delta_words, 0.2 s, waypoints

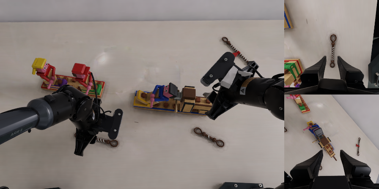R 192 491 282, -22 82 53, 66 -27 70, 52. L -145 640 205, 1 100 1, -23 1 -97, 34. Camera 698, 0 88 47, 100 0 0

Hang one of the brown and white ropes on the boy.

R right 0 tipaway 0 open 1 L left 3 down 2 near 3 tipnear 1 open 1
